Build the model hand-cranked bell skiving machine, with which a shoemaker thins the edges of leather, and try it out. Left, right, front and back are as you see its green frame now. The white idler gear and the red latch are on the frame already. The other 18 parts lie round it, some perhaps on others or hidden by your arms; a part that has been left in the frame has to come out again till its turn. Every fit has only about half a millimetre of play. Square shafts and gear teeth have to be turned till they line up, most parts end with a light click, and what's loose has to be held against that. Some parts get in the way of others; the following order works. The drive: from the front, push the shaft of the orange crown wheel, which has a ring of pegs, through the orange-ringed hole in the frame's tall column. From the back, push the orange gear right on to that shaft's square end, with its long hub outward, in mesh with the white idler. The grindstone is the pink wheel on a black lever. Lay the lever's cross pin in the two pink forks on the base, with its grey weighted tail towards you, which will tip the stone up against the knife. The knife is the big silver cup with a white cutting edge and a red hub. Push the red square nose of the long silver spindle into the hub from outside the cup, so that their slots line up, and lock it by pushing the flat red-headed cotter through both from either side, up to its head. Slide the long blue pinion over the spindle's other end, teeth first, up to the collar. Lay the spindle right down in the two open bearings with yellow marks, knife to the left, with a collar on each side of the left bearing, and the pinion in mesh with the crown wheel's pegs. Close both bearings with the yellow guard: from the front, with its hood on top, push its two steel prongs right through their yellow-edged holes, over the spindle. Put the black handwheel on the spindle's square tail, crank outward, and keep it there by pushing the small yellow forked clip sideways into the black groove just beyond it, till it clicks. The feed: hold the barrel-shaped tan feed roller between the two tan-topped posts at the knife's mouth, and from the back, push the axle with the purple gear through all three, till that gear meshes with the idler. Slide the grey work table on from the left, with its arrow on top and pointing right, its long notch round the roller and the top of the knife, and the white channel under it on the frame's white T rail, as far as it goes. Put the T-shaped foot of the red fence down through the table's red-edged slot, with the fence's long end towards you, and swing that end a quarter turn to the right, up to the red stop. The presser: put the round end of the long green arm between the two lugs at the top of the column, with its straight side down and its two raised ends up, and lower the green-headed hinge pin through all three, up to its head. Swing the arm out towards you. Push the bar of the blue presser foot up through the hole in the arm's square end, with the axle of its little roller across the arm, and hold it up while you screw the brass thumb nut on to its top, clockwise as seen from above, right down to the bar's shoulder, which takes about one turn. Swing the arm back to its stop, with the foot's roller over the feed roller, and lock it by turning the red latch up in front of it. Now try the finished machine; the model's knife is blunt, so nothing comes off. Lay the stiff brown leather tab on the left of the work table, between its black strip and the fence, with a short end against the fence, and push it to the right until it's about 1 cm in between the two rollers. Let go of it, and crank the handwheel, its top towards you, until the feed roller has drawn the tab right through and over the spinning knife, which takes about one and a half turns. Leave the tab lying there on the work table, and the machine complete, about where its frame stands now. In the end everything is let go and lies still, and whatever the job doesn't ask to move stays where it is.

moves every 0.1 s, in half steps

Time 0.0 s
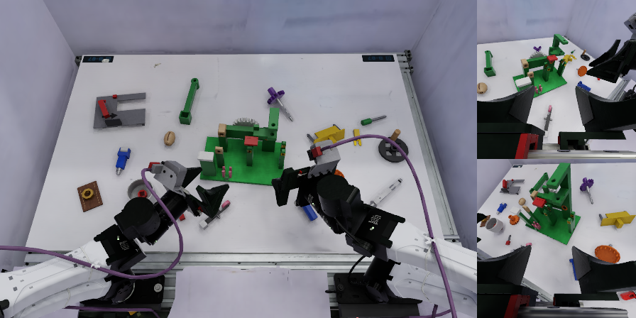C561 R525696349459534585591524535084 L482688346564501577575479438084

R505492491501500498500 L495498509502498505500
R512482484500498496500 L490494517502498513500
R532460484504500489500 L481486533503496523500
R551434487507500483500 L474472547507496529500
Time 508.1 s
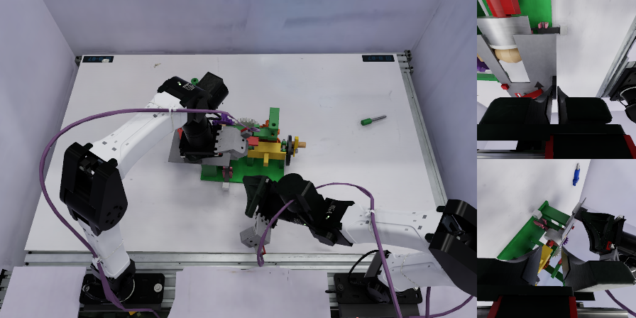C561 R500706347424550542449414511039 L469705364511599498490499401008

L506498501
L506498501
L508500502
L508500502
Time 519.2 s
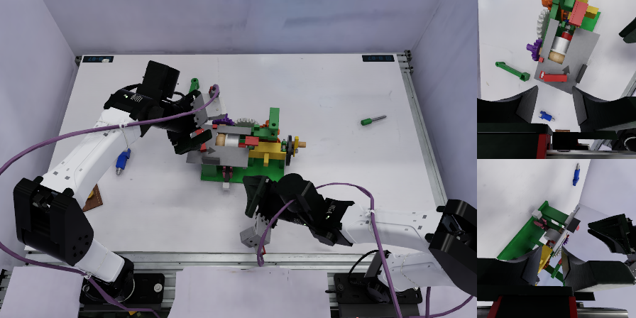C561 R500706347424550542449414511039 L471692376555578529524519405070

L504502500
L501506498
L498506499
L498506499
L498506499
L498506499
L498506499
L498506499
L498506499
L498506499
L498506499
L498504499
L498504499
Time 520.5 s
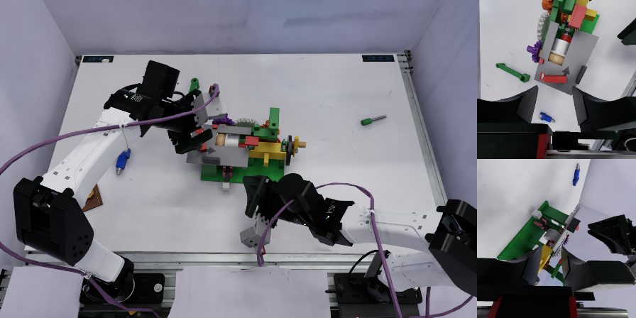C561 R500706347424550542449414511039 L472692376555578529524519405070

hold
hold
hold
hold
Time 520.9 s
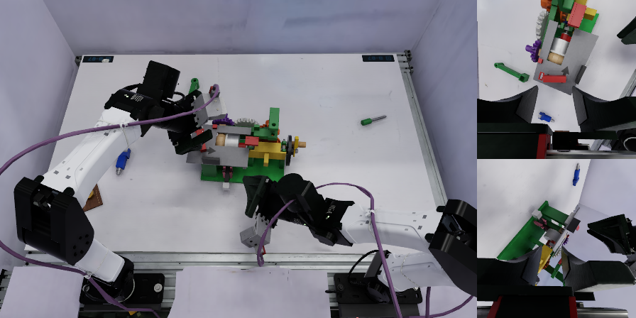C561 R500706347424550542449414511039 L472692375555579528524518405070

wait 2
L503510502500502500500
L505524503499504502500
L505526503
L505524503
L504512505
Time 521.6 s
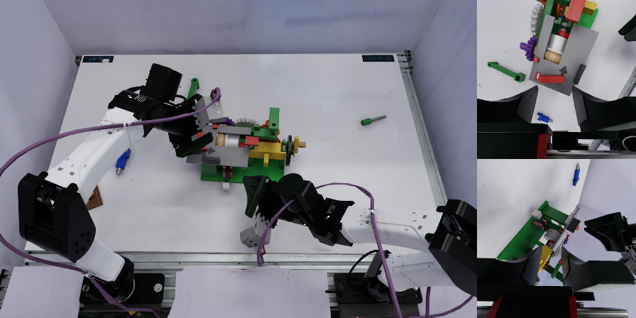C561 R500706347424550542449414511039 L472696375554580526524515404070

L505502507
L504500509
L505500507
L506506510
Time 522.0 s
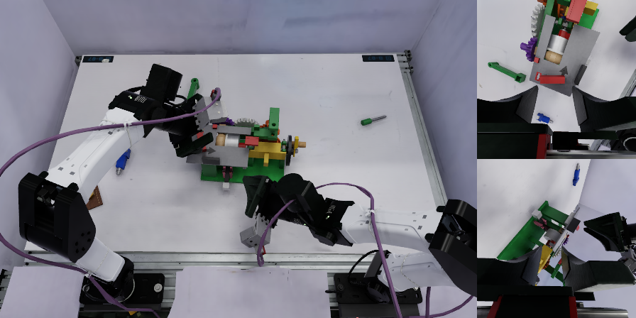C561 R500706347424550542449414511039 L472696375554580526523516404070

L507510513505502498500
L508516514505502498500
L508520514
L508520514
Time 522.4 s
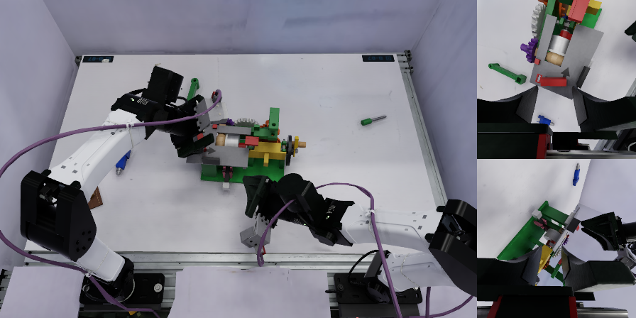C561 R500706347424550542449414511039 L472699376554579527523517404070

L508518511
L508514511
L507516508
L507514508
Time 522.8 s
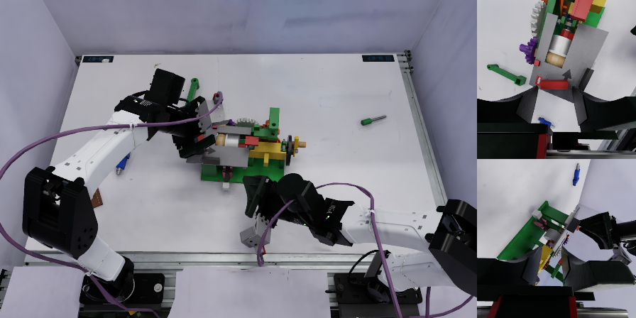C561 R500706347424550542449414511039 L473701377555579527523517404070

L508512507
L506506506
L505502503
L503502502
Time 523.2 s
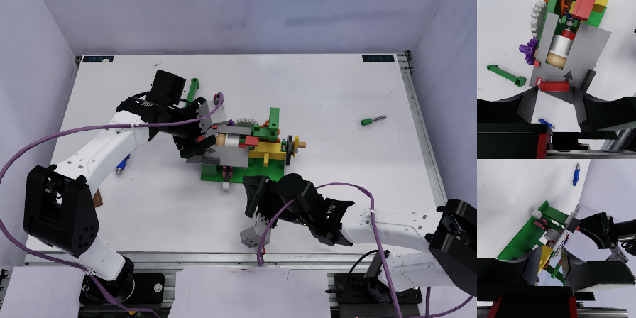C561 R500706347424550542449414511039 L473702378555579528523518404070

L504502500
L504502500
L504500500503500499460
L503500499503500499460
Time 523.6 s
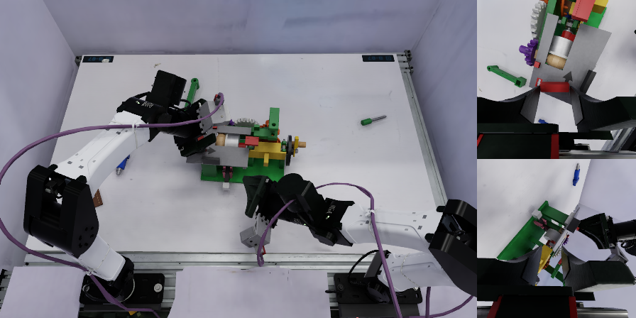C561 R500706347424550542449414511039 L473702378555579528523518404058

L502500501501500498460
L498500499500500500460
L497500496500500500460
L499500497500500500460
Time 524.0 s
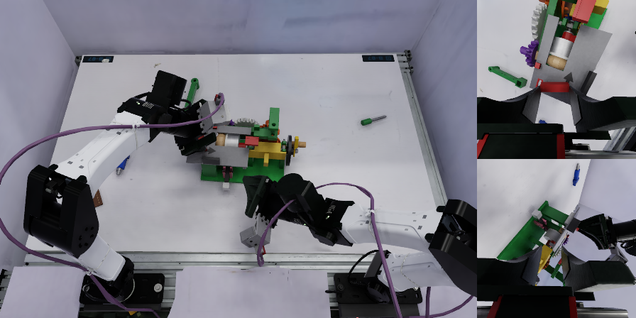C561 R500706347424550542449414511039 L474702379555578529523519404056

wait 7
L498492499
L496486503
L494474506495510502490
L494464510489518503490
L492462518483528502490
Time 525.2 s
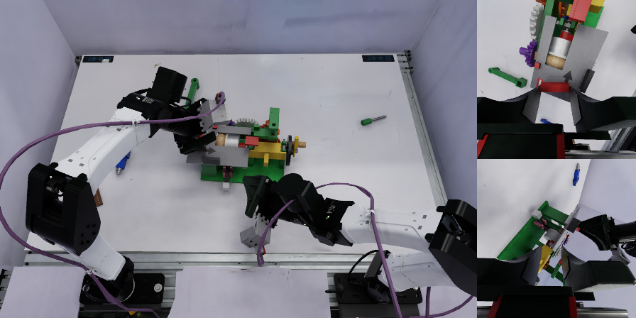C561 R500706347424550542449414511039 L474700379555580525518517403056

L492470523480534498490
L488486509480530498490
L489496499480530495490
L493494492478532494490
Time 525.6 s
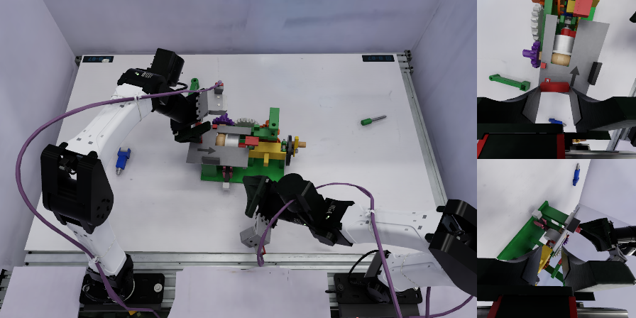C561 R500706347424550542449414511039 L472699383556582511505509401056

L496488500480532491490
L495488504483528490490
L493494496483524490490
L497490489484518491490
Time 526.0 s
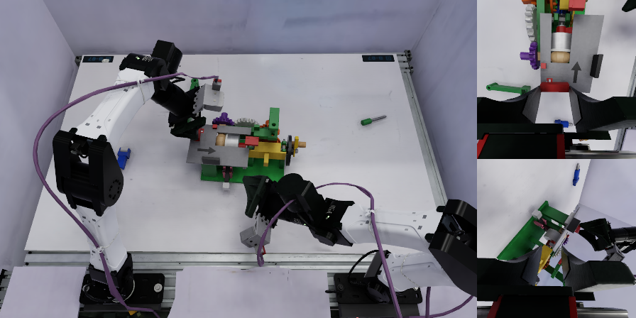C561 R500706347424550542449414511039 L471700384557582498493502400056

L500486488489512491490
L500484491493506492490
L501484494495502493490
L501484498495500493490
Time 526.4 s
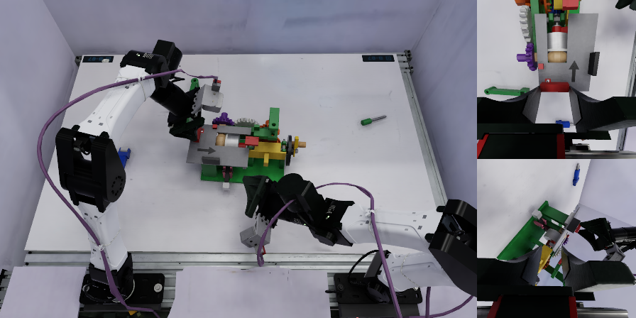C561 R500706347424550542449414511039 L471700384558581494489501401056

L503484499498500492490
L502486501497500494490
L502492501
L502496501
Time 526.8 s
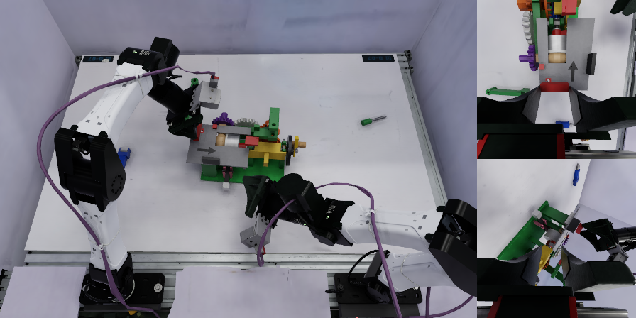C561 R500706347424550542449414511039 L471698384560580493489500401056

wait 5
L499508502
L496514503
L497514501
L497514501
